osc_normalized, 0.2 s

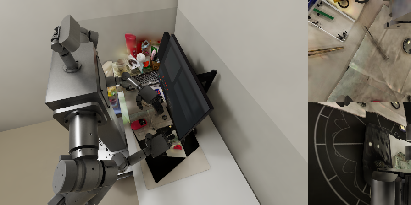R 312 -199 59, 7 54 -84, -95 29 10, 85, tips -59 -45 148, -85 -142 146, -60 -161 144, -6 -90 64. L 311 24 67, -22 -8 -97, 84 -52 -14, 97, tips -59 61 142, -81 169 130, -59 194 128, -11 105 32. Camera 181 -537 973, 16 55 -82, 96 -28 0

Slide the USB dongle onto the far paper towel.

[0.003, -0.007, -0.001, 0.003, 0.002, -0.002, -0.41, 0.000, 0.000, 0.000, 0.000, 0.000, 0.000, 0.000, 0.000, 0.000, 0.000, 0.000, 0.000, 0.010, 0.010, -0.017, -0.011, 0.001, 0.038, -0.54, 0.000, 0.000, 0.000, 0.000, 0.000, 0.000, 0.000, 0.000, 0.000, 0.000, 0.000, 0.000]
